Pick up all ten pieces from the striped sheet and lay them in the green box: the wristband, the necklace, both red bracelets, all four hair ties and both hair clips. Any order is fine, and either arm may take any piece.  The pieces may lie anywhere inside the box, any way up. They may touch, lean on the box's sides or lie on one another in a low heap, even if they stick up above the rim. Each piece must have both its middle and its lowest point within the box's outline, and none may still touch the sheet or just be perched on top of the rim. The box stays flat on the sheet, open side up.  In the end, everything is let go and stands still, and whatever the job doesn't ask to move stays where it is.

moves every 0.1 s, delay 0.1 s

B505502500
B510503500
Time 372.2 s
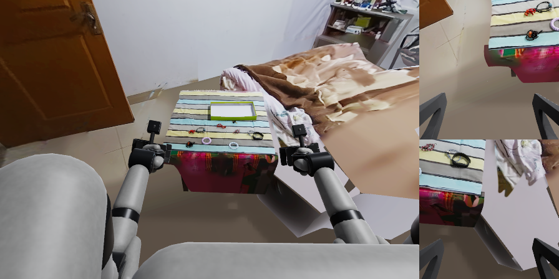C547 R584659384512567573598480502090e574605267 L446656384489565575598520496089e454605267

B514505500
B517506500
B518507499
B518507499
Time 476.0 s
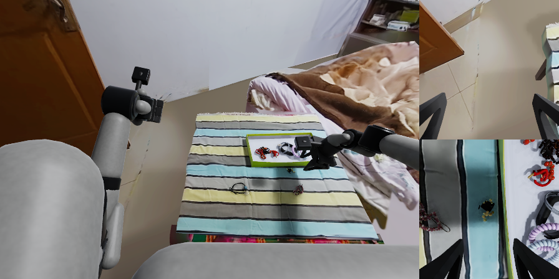C546 R584651361468594508494489599050e607557280 L446605386489565575598521496089e447596275

R500503484497482494500
R499503484497482495500
R498503484497482495500
R499504484497482494500
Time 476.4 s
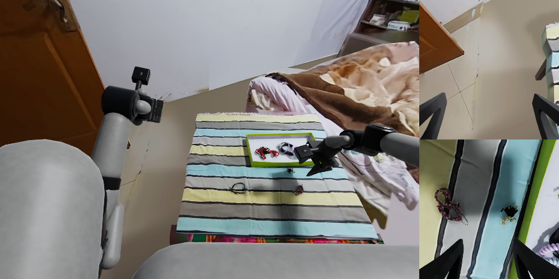C546 R584652355475597498467493594050e607556280 L446605386489565575598521496089e447596275

R497504485498482494500
R496504485498482495500
R496504485497482495500
R495504486498487497500
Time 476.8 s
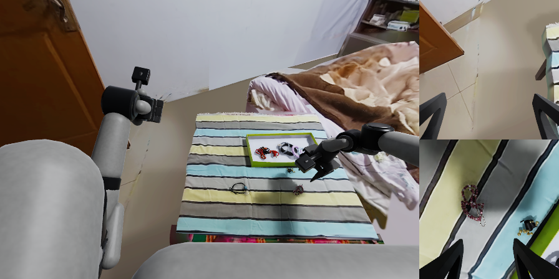C546 R583653350482598492446497584050e606555281 L446605386489565575598521496089e447596275

R495505489499493498500
R497505489499496499500
R499505491499498499500
R500505491500498499500
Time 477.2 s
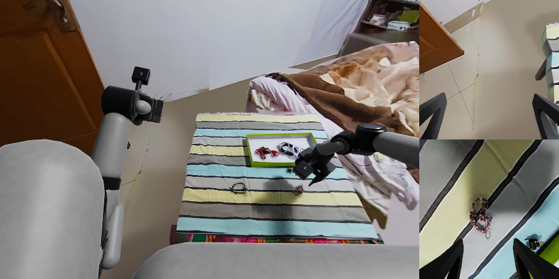C546 R581654347485598489440499580050e606555281 L446605386489565575598521496089e447596275

R498505491500497499500
R499504491499497499500
R501504493
R501503495
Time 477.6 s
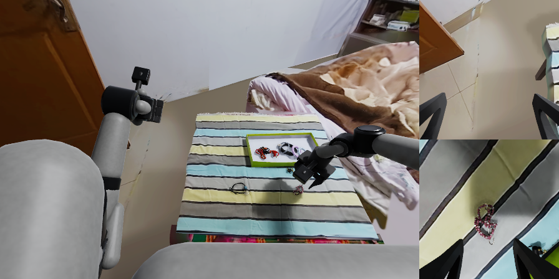C546 R580654345486598489437500578050e607555280 L446605386489565575598521496089e447596275

R501502496
R501503496
R501503497
R501503497
R501502498
R501501498
hold
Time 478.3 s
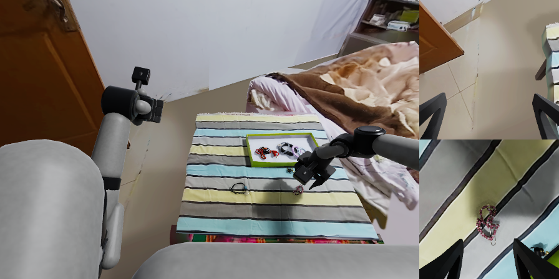C546 R581655345487598488437500577050e607555280 L446605386489565575598521496089e447596275

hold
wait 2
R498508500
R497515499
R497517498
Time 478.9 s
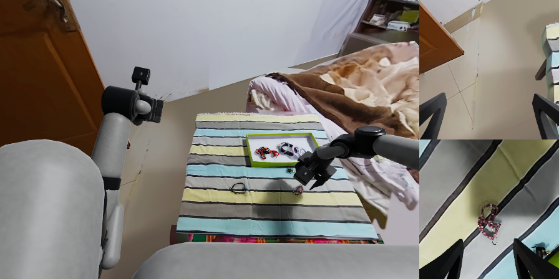C546 R581657344487599489437501577050e607556280 L446605386489565575598521496089e447596275

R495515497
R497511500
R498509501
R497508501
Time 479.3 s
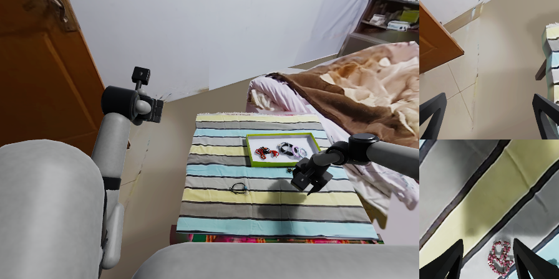C546 R580662343487598488436501577050e605558281 L446605386489565575598521496089e447596275

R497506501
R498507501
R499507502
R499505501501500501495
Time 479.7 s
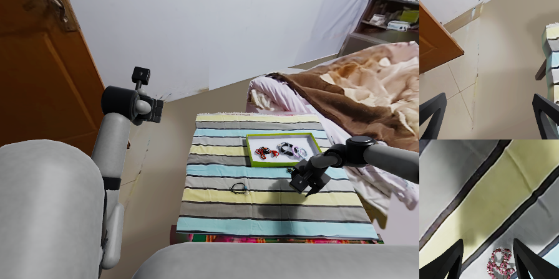C546 R580664342487598488436501577050e604560281 L446605386489565575598521496089e447596275

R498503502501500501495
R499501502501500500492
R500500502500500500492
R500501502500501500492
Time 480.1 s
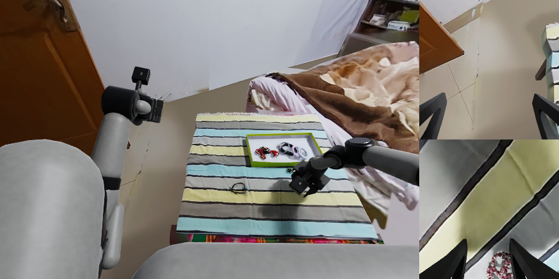C546 R579665342487598488436500577038e604560281 L446605386489565575598521496089e447596275

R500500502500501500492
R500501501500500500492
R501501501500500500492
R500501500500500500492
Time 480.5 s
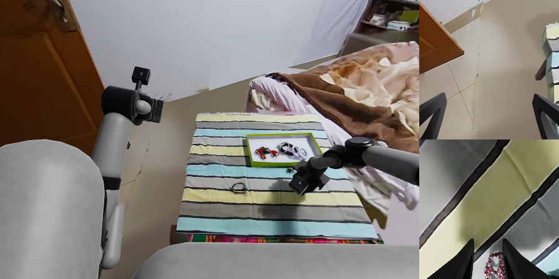C546 R579664343487598489436500577025e604561281 L446605386489565575598521496089e447596275

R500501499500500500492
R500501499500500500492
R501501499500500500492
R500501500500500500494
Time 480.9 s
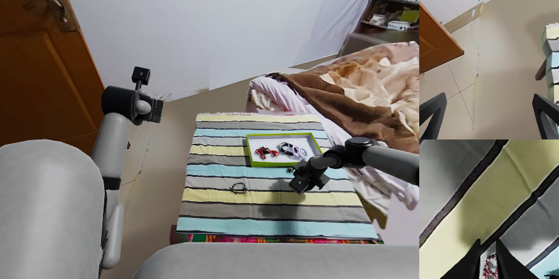C546 R579664343487598489436500577012e604561281 L446605386489565575598521496089e447596275

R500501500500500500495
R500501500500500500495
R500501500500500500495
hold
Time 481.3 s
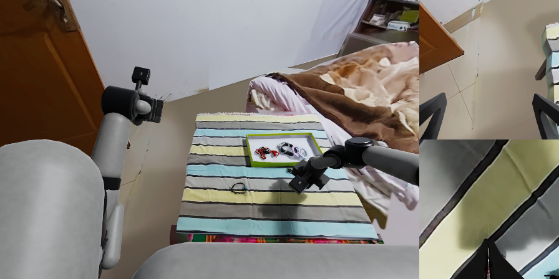C546 R579664343487598489436500577000e604561281 L446605386489565575598521496089e447596275

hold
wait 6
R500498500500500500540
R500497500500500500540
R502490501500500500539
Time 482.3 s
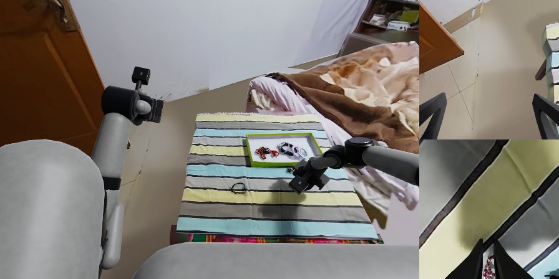C546 R579664343486598489436500577031e605560281 L446605386489565575598521496089e447596275

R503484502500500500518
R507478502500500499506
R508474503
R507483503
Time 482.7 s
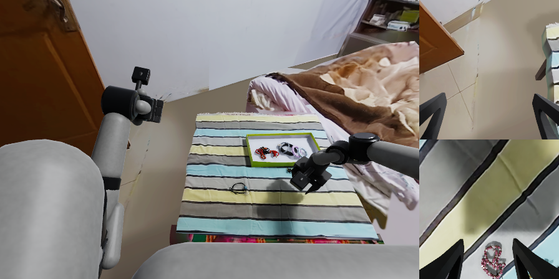C546 R579657344485598489436498576049e606557280 L446605386489565575598521496089e447596275

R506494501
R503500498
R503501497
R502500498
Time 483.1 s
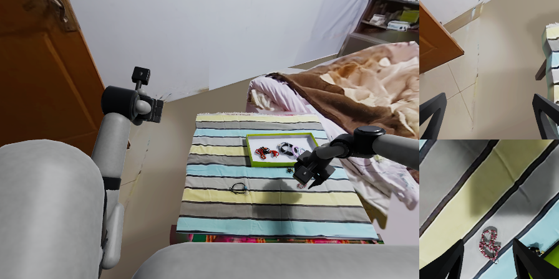C546 R580655345486599490436499577049e607555280 L446605386489565575598521496089e447596275

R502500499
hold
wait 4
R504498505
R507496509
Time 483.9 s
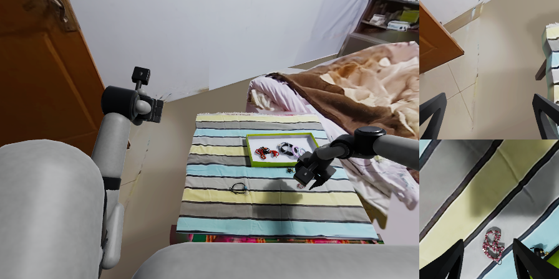C546 R582655344487598488436501577049e607555280 L446605386489565575598521496089e447596275

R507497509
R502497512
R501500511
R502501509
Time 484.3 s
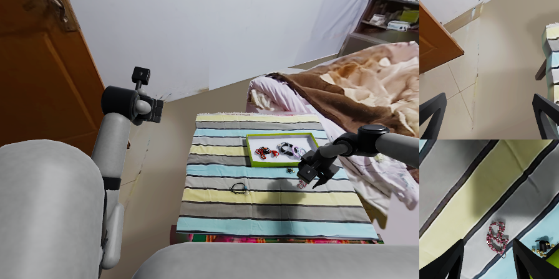C546 R584655347486598488436501577049e606555281 L446605386489565575598521496089e447596275

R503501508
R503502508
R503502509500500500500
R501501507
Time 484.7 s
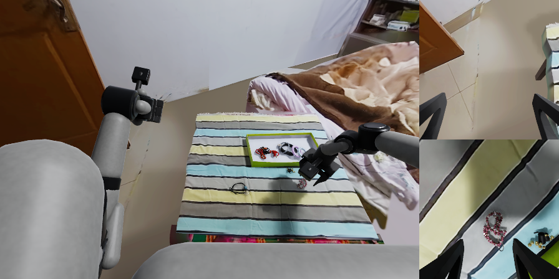C546 R586655349487598488437501577049e604557283 L446605386489565575598521496089e447596275

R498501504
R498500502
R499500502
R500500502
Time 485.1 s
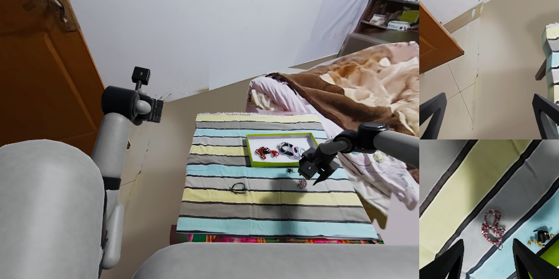C546 R586656350487598488437501577049e603557284 L446605386489565575598521496089e447596275

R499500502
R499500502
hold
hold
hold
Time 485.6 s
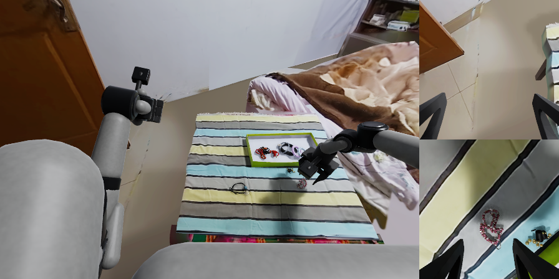C546 R586655350487598488436501577049e603558284 L446605386489565575598521496089e447596275

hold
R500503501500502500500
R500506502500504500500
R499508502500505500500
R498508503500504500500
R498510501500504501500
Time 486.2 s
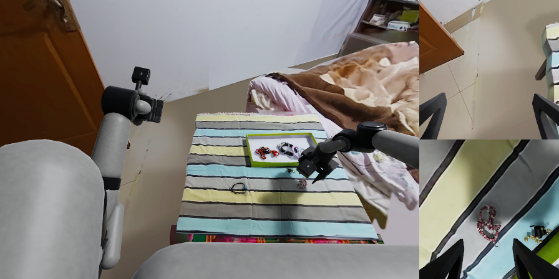C546 R586657352486598489440501580049e603559285 L446605386489565575598521496089e447596275

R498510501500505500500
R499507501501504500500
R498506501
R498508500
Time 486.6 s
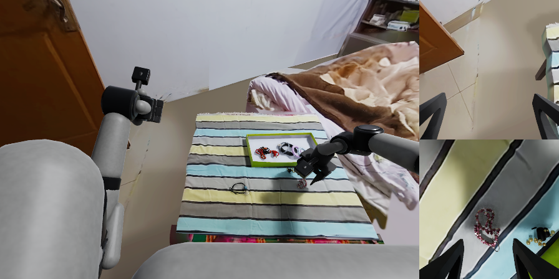C546 R585659352486599490443501582049e602560285 L446605386489565575598521496089e447596275

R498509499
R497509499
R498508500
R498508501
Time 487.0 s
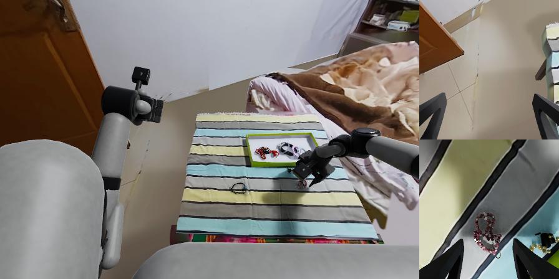C546 R585662351487599490443501582049e601562285 L446605386489565575598521496089e447596275

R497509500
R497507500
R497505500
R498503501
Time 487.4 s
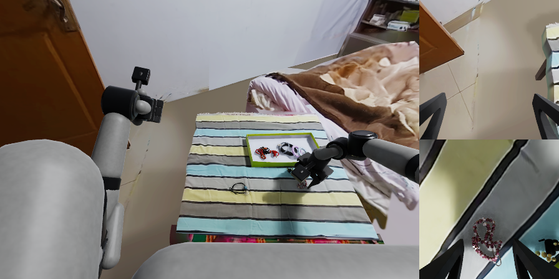C546 R585664351487599490443501582049e600563286 L446605386489565575598521496089e447596275

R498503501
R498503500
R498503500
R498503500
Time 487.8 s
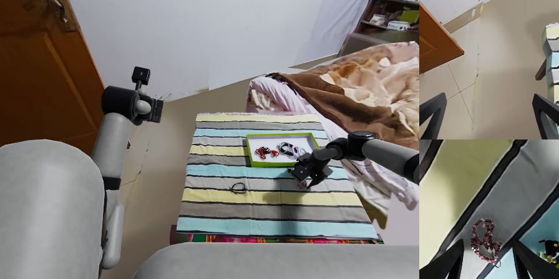C546 R585665351487599490443501582049e599563286 L446605386489565575598521496089e447596275

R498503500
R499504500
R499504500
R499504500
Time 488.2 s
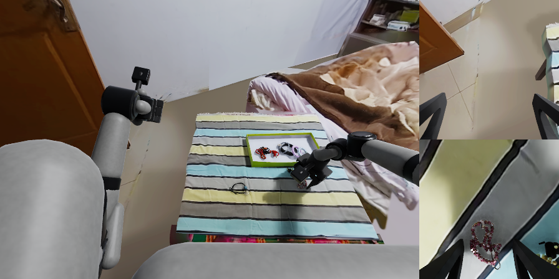C546 R585665351486599490443500582049e599564286 L446605386489565575598521496089e447596275

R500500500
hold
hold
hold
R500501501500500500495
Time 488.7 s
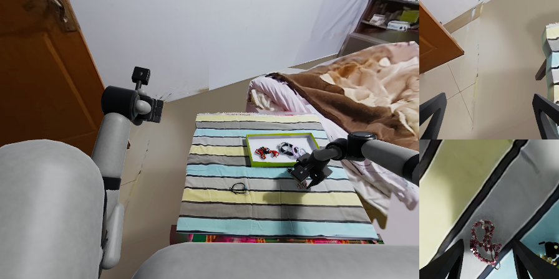C546 R585665352486599490443500582049e599564286 L446605386489565575598521496089e447596275

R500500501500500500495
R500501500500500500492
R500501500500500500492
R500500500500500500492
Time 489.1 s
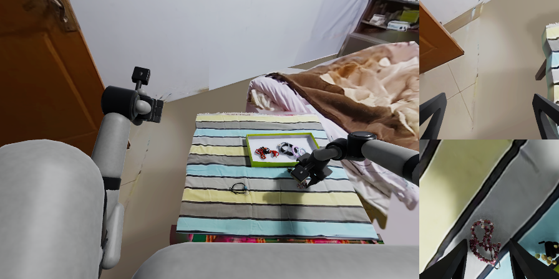C546 R585665352486599490443500582038e599564286 L446605386489565575598521496089e447596275

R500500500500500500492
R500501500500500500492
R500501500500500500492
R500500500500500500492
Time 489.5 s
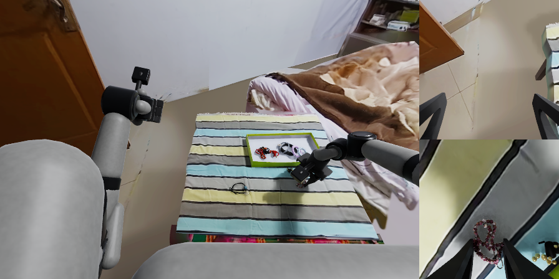C546 R585665352486599490443500582029e599564286 L446605386489565575598521496089e447596275

R500500500500500500495
R500501500500500500495
R500501500500500500506
hold
